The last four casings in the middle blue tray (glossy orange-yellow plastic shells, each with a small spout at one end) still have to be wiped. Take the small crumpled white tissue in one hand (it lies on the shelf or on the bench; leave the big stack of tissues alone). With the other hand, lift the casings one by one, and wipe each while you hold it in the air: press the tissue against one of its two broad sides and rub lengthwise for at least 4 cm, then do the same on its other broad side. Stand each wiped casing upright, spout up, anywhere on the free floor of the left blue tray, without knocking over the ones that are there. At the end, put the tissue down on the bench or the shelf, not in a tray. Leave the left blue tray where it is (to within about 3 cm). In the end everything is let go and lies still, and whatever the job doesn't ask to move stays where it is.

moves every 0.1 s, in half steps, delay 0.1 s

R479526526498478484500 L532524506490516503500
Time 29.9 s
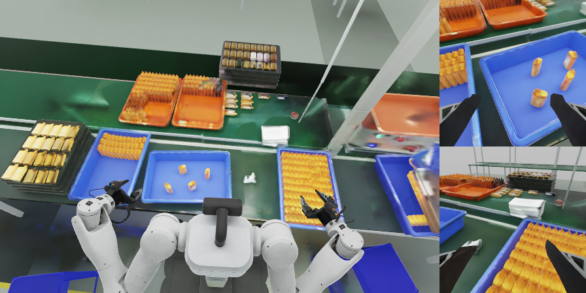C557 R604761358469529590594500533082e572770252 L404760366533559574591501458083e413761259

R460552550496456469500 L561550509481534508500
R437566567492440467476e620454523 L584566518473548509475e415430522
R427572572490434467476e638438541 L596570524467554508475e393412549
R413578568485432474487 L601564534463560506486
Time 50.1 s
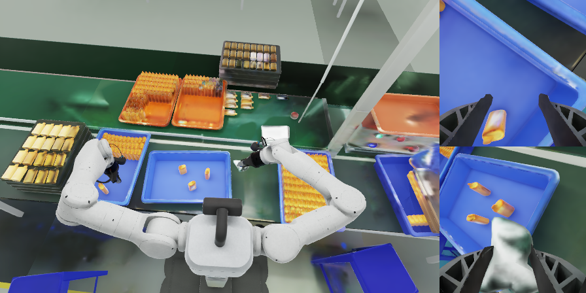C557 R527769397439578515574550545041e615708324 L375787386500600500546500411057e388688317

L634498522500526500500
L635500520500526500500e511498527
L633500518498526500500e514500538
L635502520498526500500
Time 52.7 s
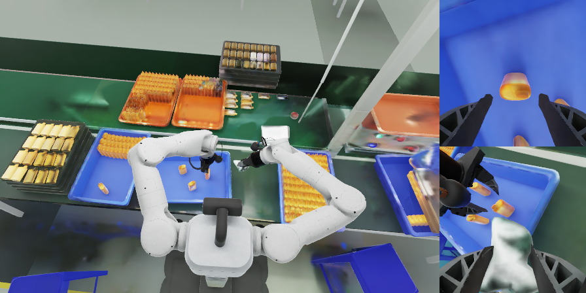C557 R527769397439578515574550545041e615708324 L487799406501600501473501404057e433691364

L499564494
L498548496
L498534496
L498516500500500502460
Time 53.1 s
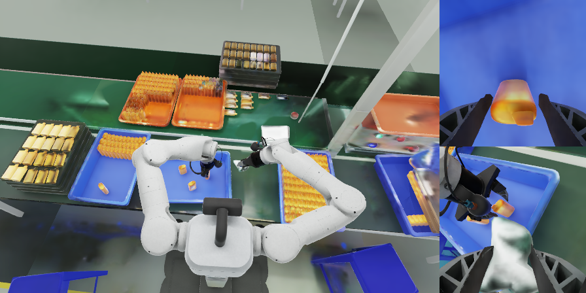C557 R527769397439578515574550545041e615708324 L487810406500600500473500404057e435698366

L498506500500500502460e516488500
L498500500500500500460e514486500
L498500502500500500460
L498500500500500500460
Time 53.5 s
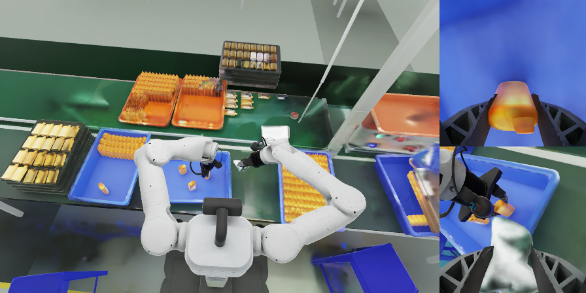C557 R527769397439578515574550545041e615708324 L486811406500600500473500404040e437697366

L498500500500500500460
L498458500
L500416500
L503378508
L503364506
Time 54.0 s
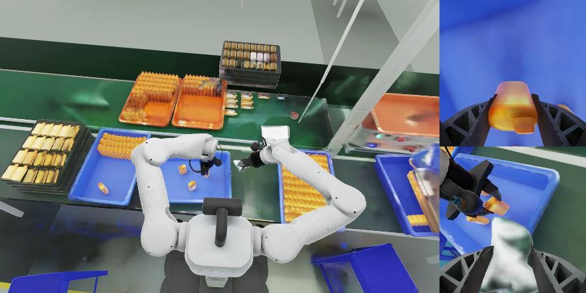C557 R527769397439578515574550545041e615708324 L486801405499600499473499404040e435691364

Re498482502 L494380517520512486490
Re496478502 L484400528537526474490
R467504506 L470440529549536464490
R428506513 L468468530553540458490e351534417
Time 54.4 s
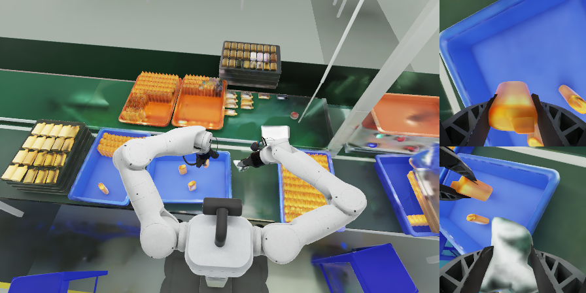C557 R525769398439578516575550544041e613705328 L484779411517596521458527414040e419683351

R402510514 L463486524549538458490e359564416
R393514517 L465488524552540456490
R389516519 L463492522549538458490
R391514519 L463494522545534459490
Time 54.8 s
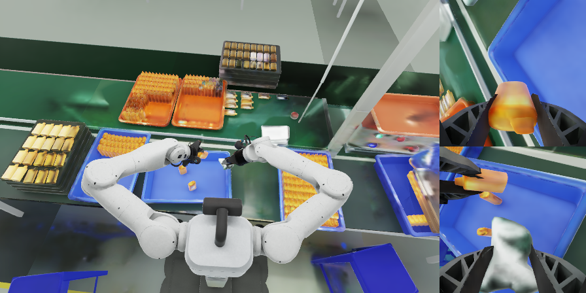C557 R505771401438577515574550545041e604703339 L479775416550576542449565444040e397691338

R399514520 L467498520536526468490
R405514521e430516558 L468506516527520475490
R425512519e442520545 L485504508514512486490
R438508515 L488510501
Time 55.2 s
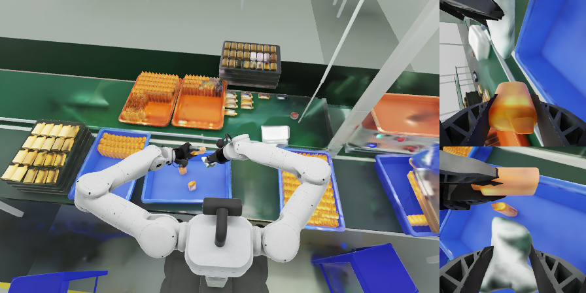C557 R484773404439578515574550545041e590704352 L474774420573551546457586474040e389701331

R470506513
R493504507
R507504507
R507504505
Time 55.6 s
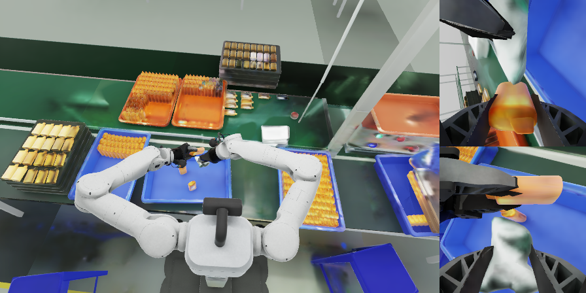C557 R477774405438577514574551545041e585705356 L473775420573550546457586474040e389702331

R507504505
R507504505
R503500504
hold
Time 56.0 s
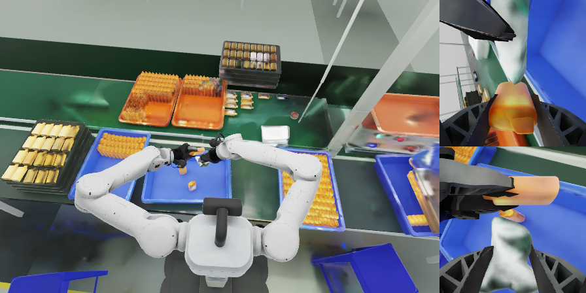C557 R478774405439578515574550545041e585705356 L474775420573550546457587474040e389702331

hold
hold
hold
R490498513498502500490
R483494524498504500490
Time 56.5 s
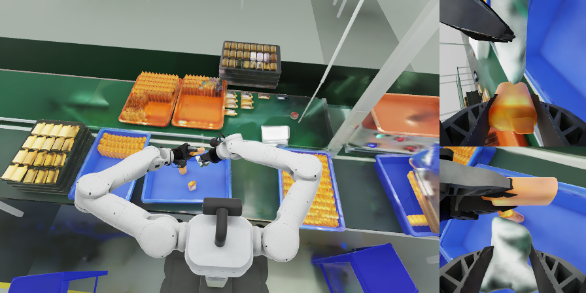C557 R478774406439578515574550544041e584705356 L474775420573550546457587474040e389702330

R483496526
R485498524
R500506518
R512512518
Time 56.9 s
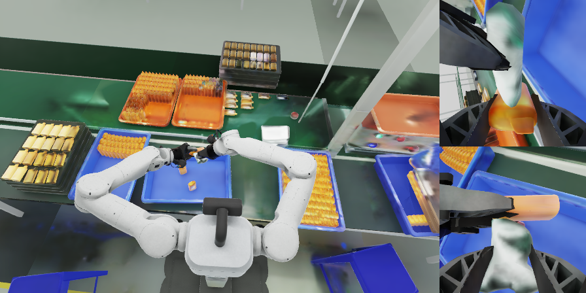C557 R475774410439578515575550543041e580705358 L473775420573550547457586473040e389702330

R526518521 L506498497
R539526529 L506498497
R550532536500506496490 L506498497
R550530536500506496490 L506500497
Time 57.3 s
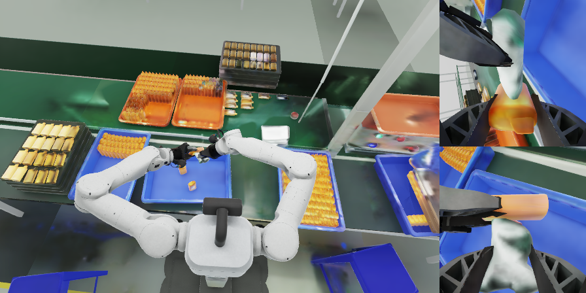C557 R478776412438577514574551544041e581706358 L473775420573550547458587473040e389702330

R543526531 L504500497
R537522529e513520495 L504500497
R526514521 L504500497
R514506514 L505500495
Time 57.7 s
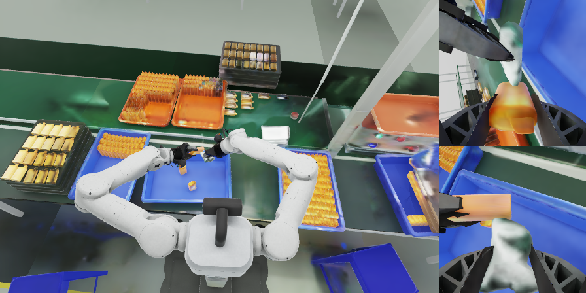C557 R484780416439578514575550543041e583709357 L473774420573550547458587473040e389702330

R509502509 L505502495
R509502509 L505502495
R509502509 L504502497
R509502509 L504500497
R509502509 L505502495
R509502509 L505502495
R522504489 L504500497477488487490
R536504470 L504502497457472475490
R528502469 L502502498438458460490
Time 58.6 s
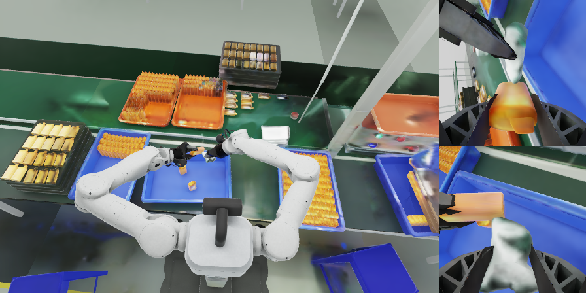C557 R487781415439578515575550542041e585710356 L473774420573550546466586461040e389702330

R509498479 L500502498421446450490
R501498490 L496504500415442449490
R502500496 L500502498416444447490
L500502498416444447490
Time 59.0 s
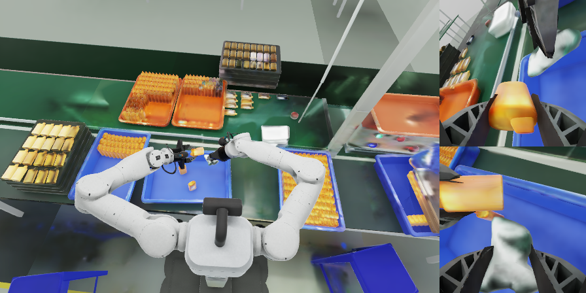C557 R489781412440578515575550543041e589709354 L474774420573550546518551416040e389703330

R500500498 L498504498414442447490
L500502498416442447490
L500502498416444445490
L500502498416444445490
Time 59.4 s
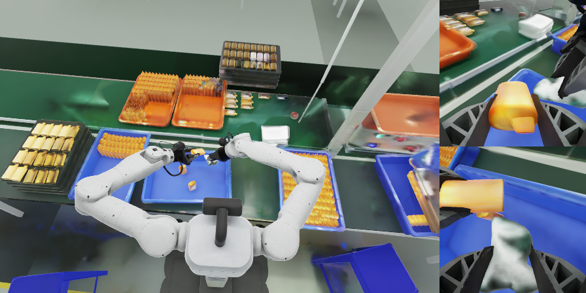C557 R489781411440578516575550543041e589709354 L474774420573550546562478425040e388706329

L498504500416442447490
L500502500416442447490
L502502498416444447490
R493498507 L500502498431454455490
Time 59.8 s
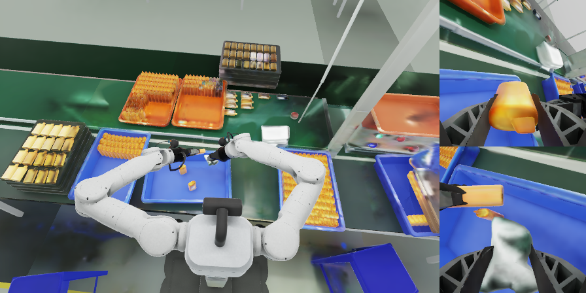C557 R489781411440578516576550543041e589709354 L474774420573550547561422488040e387707328

R488498517 L500502498444464465490
R483500524 L500502498470482482490
R483500526 L500500500495496495490
R481496510
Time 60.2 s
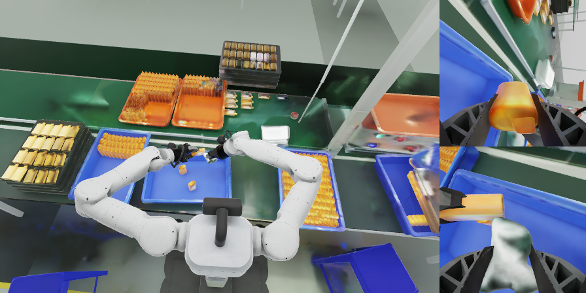C557 R487781415440578516576550543041e587709355 L473775420573550546543413526040e387708328

R478490497
R469482486 L507498495
R460474479 L507498495
R455468476 L507498495
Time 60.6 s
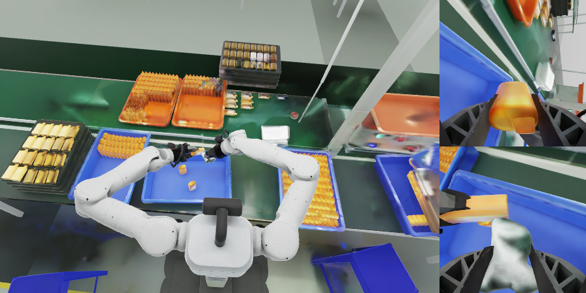C557 R484780414441579516577549541041e584708357 L473775420572550547542413527040e387708328

R454466478 L507500495
R460470481 L507500495
R463472485 L507500495
R477482493 L507500495
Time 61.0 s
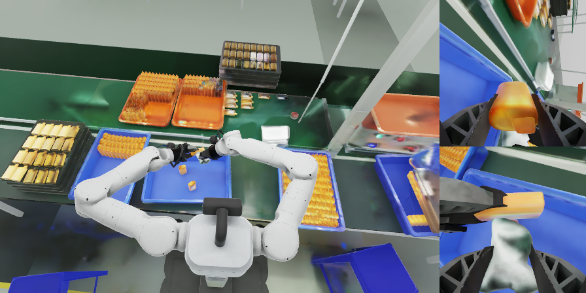C557 R478776410441579515577549542041e582706357 L473774421573550547542413526040e387708328

R484486496 L505500495
R488488499 L505502495
R488488499 L507502495
R488488499 L505500495
R488490499 L505500495
R490490501 L505502495
R490490501 L505502495
R490490501 L505500495
R517492478 L463490491499512510490
R542494457 L419482488498522520490
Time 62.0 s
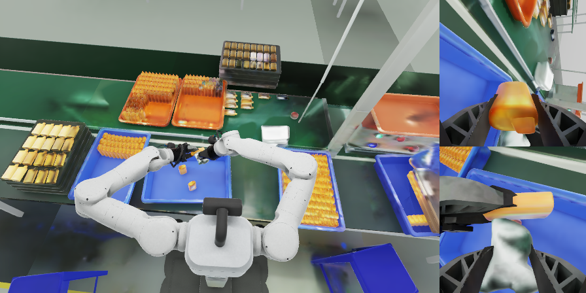C557 R477774407440579515576550543041e584705356 L472774418574552542546415525040e387707327

R567494466 L375492503503532539490
R572496472 L358508505504546553490
R564492484 L355512499504548553490
R554492488e544514467 L358510493506546549490
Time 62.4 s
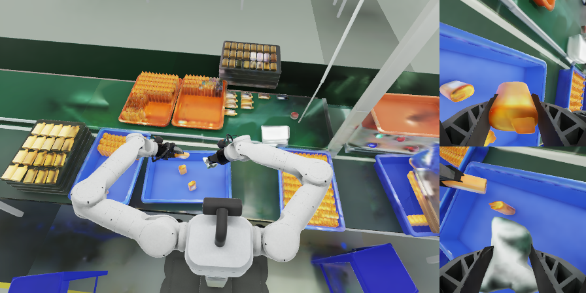C557 R491773402440578516576550542041e594705349 L445776415563575520576435504040e388703327

R527496493e522514483 L361508483507542543490
R504500498 L347506469504546547490e534422520
R496502498 L337498466507546543490e520450504
L334502458505544541490
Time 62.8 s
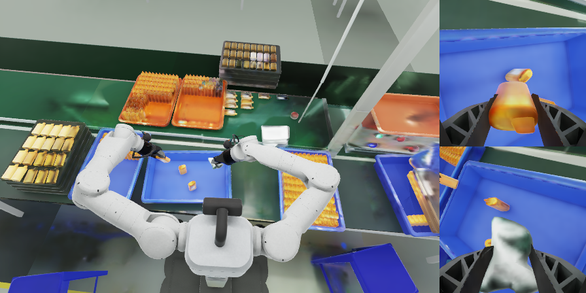C557 R495772402440578516576550542041e599707346 L424778411549587509587454481040e392694331

L337502452504542537490
L350500454504540531490
L360502455505536529490
L364502455505534527490
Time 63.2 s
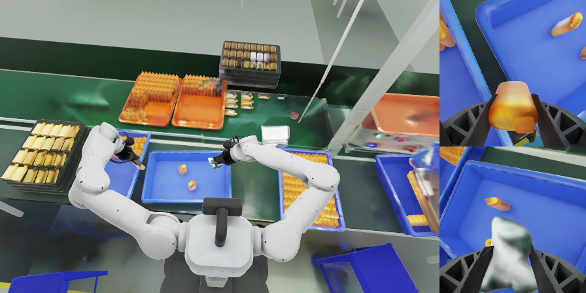C557 R494772402440578516576550542041e598707346 L393780401527596500584476452040e393689329

L366500456507536525490
L365502453505536525490
L374520457505532525490
L382538459505528523490
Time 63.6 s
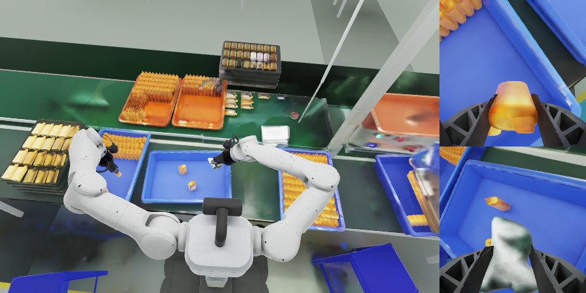C557 R494772402440578516576550543041e598707346 L366781392508600499570493429040e391690326

L429580471503516512490
L469614486499504506490
L493612489
L495594487e494552519
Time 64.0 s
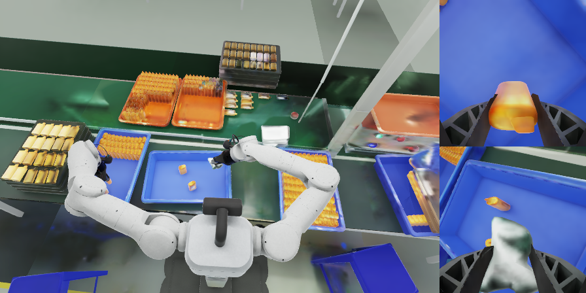C557 R494772402440578516576550543041e598707346 L353797389500600501562501422040e389696326

L497566492e495540511
L497548492
L497528496
L496518498
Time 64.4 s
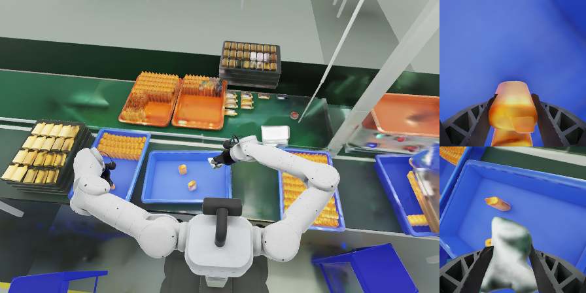C557 R494772402440578516576550543041e598707346 L353809388500600500563500422040e388703329

L498510500500500500518
L498504500500500500518
L496502500502500500516
hold
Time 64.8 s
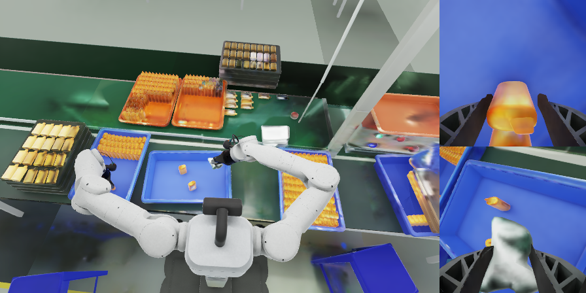C557 R494772402440578516576550543041e598707346 L353811387500600500563500422056e388704330

hold
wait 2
L500458500
L500414500
L512382514504506498500
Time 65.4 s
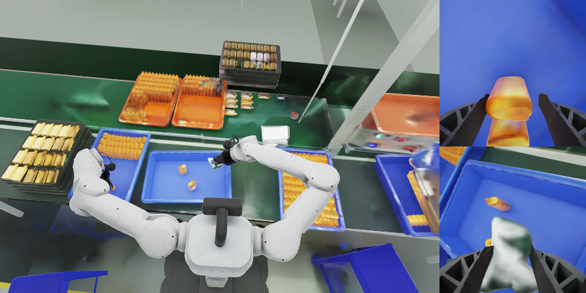C557 R494772402440578516576550543041e598707346 L353806386500600499562499422057e388702327

L524372519504512498500
L569414531504536498500
L608458541504560500500e504472484
L631488536502568500500e506482497
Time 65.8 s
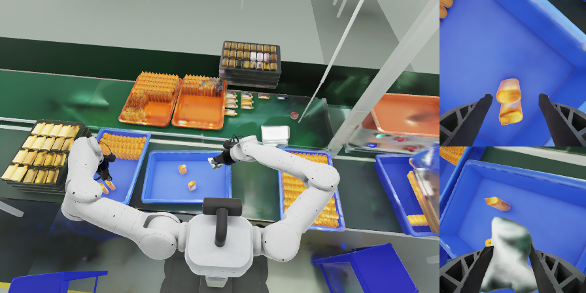C557 R494772402440578516576550543041e598707346 L362788389500600499547500411057e388693322

L635494536502568498500
L631496534500570500500
L629498534500570500500
L629502530498568500500
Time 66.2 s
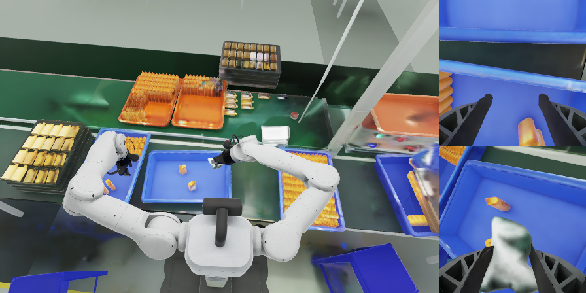C557 R494772402440578516576550543041e598707346 L388787397500600501498501400057e391688325

L628502528498568502500e530490548
L627502530500570502500e534492552
L630504528498570500500
L630506528498570502500
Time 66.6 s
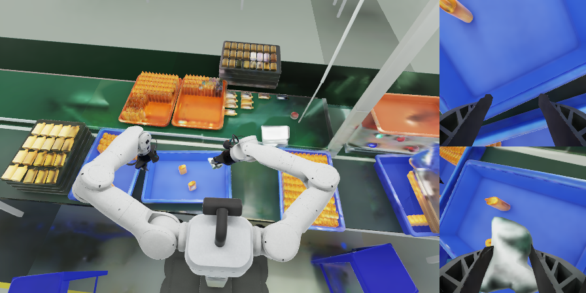C557 R494772402440578516576550543041e598707346 L414786403500600501450501413057e398685334

L629506530500568502500
L626506527498566502500
L620504527498564502500e557510559
L586522521500546500500e541520547
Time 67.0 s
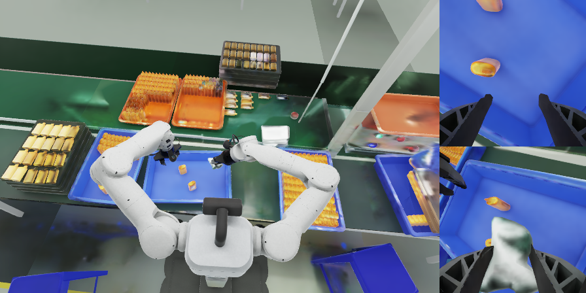C557 R494772402440578516576550543041e598707346 L440786410500600500415500447057e410683346

L559540513500530500500
L526532503498514502500
L512510499
hold
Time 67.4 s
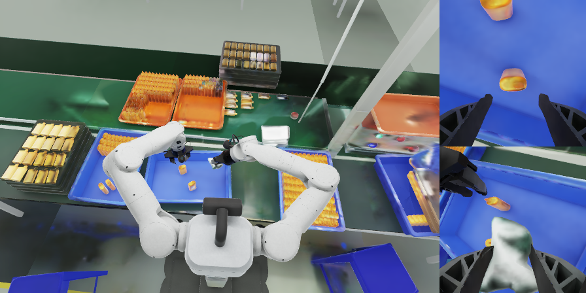C557 R494772402440578516576550543041e598707346 L450791412499600500407500464057e416686353

hold
hold
L500518496500496500500
L499536494500494500500
L499556494
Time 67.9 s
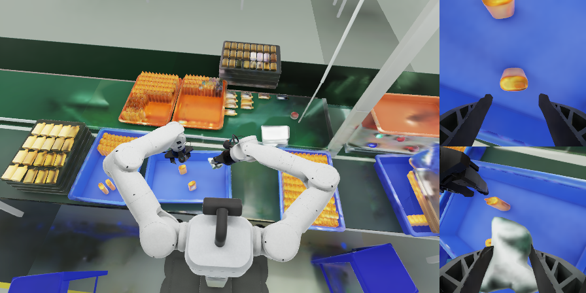C557 R494772402440578516576550543041e598707346 L450793412500600501407500463057e416687354

L498570496
L498570496
L497566496
L498548498
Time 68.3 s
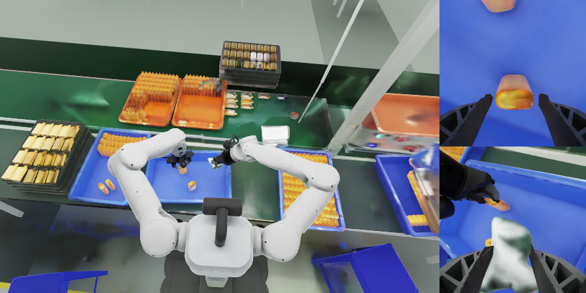C557 R494772402440578516576550543041e598707346 L450806412500600501408500462057e417692357

L498534496
L498516498500500500460
L498506500500498500460
L498502500500498500460
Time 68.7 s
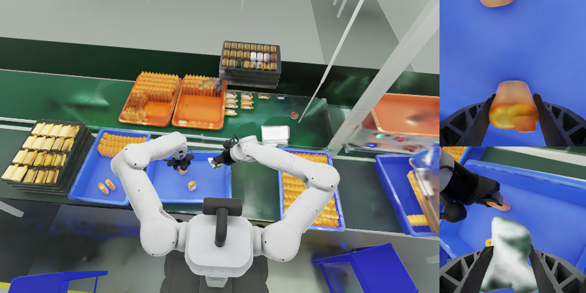C557 R494772402440578516576550543041e598707346 L450811412500600500408500462042e418696359

L498502500500500500460
L498502500500500500461
L498502500500500500461
L498456500
L498410500
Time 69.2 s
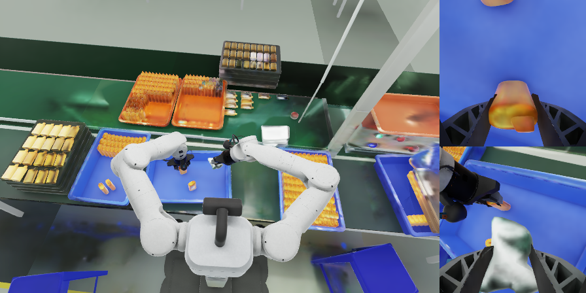C557 R494772402440578516576550543041e598707346 L450810411500600499408499462040e418694358

L503370508
L505356509
L528378518518496472490
L551406526533492446490e403508420
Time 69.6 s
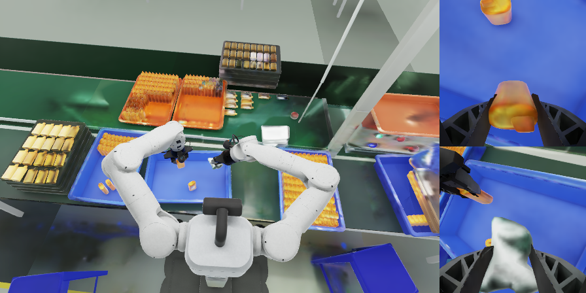C557 R494772402440578516576550543041e598707346 L453784412507600503408508461040e410687348

L558446523537488430490e386554414
L566470522539486424490
R463504510 L559486515535486426490
R427506519 L557490511533488427490
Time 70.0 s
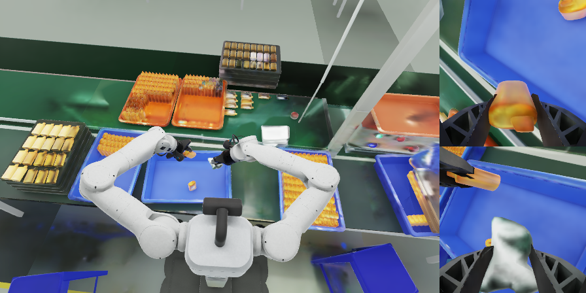C557 R493773402440578516576550542041e597707347 L464776417548582529426556463040e395694336

R419508518 L545494510527490441490
R431508520 L536500504520492454490
R464504512 L518504500509496477490
R491500505e493510505 L504508497
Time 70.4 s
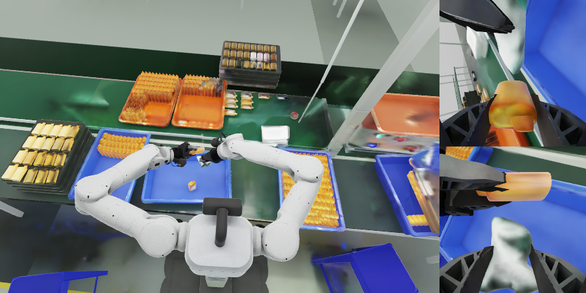C557 R479774405440578515575550543041e586707355 L473774420573551546456586473040e388705329

R502500504e504510500
hold
hold
hold
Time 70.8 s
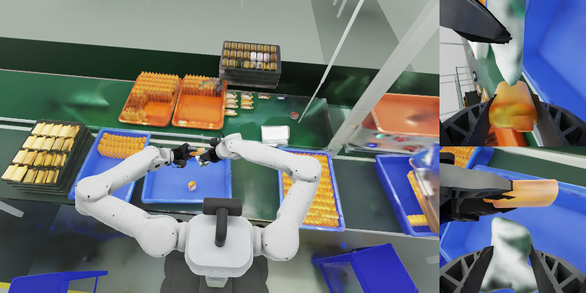C557 R478774406440578515575550543041e585708356 L474775420573551546457586473040e388706329

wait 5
R492500513
R484500528500498500490
R481500528
R483500524
R496506518
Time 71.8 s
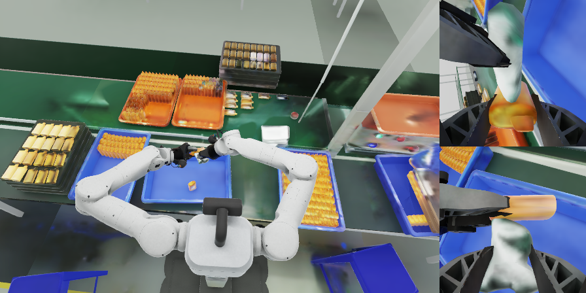C557 R476774410440578515575550543041e582709358 L473775420573550546457586473040e388706329

R510512517 L505500495
R526518521 L507500491
R537526529 L507498491
R544530534 L507498491
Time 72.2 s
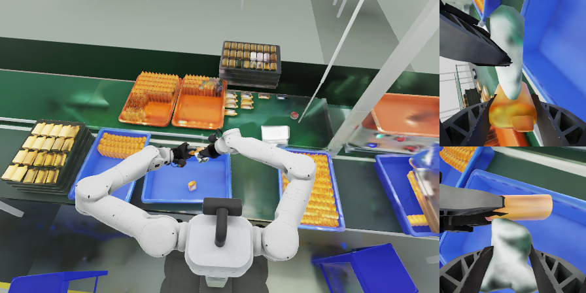C557 R477776412439578513574551545041e581710358 L472775421572551547457586473040e388706329

R544528534 L507500491
R539524531 L507500491
R533520526 L507500493
R522512519 L507500493
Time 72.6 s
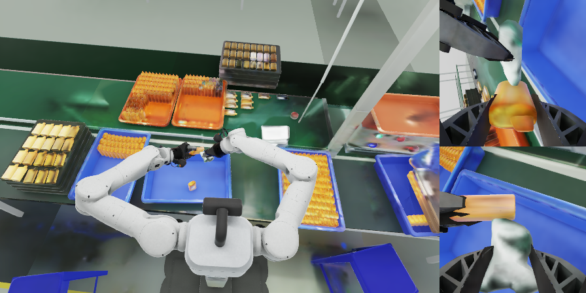C557 R483780416439578513574551544041e583713357 L473775421572550547457586473040e388706329

R514506514 L507500491
R507502509 L505502491
R507502509 L505502491
R507502509 L507500493
R507502509 L507500493
R507502509 L505502491
R507502509 L505502491
R522502487 L505502493478488485490
R538504466 L507500493457474473490
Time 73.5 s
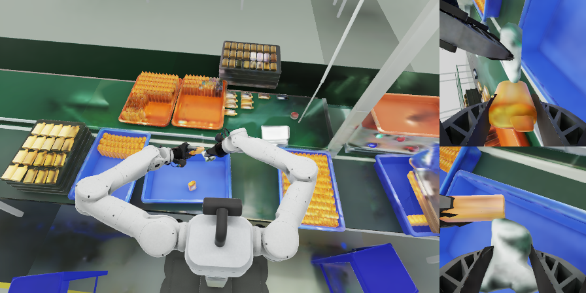C557 R486781417439578514575550544041e585713357 L473774421573550547460586470040e388706329

R526502465 L503502494436458460490
R505498474 L500502498421446450490
R497496488 L500504496416444447490
R498496496 L500502496416444447490
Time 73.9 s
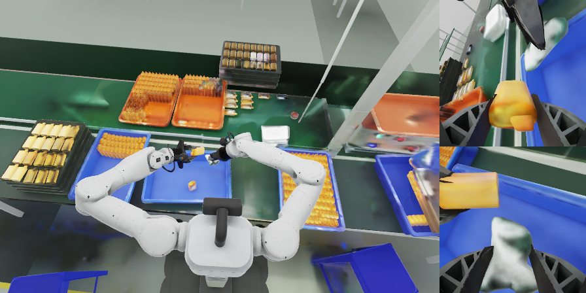C557 R490782412440578515575550543041e590713353 L474774420573550546504565424040e388706329

R496498498 L500502496416442447490
R496498498 L500502496416442445490
R496498498 L500502496416444445490
R496498498 L500502496414444445490
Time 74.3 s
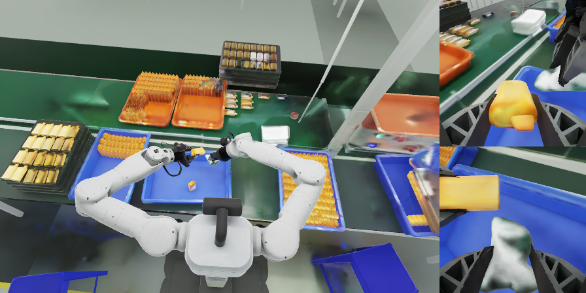C557 R490782412440578515575550543041e591713353 L474774420573550546555497416040e387708328

R496498498 L498500500416442445490
L498500500416442447490
L498502498416444447490
L500500498418444448490
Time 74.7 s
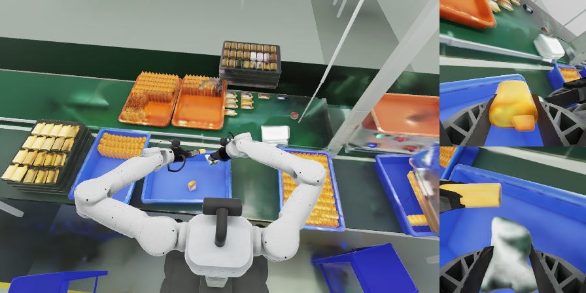C557 R490781412440578515575550543041e590712353 L474774420573550546566432469040e387709328

R493500507 L500502498431452455490
R488500515e483490510 L500500498444462465490e502490502
R487500525e476490513 L498502498470480482490e502488502
R486500531 L500498502494496497490
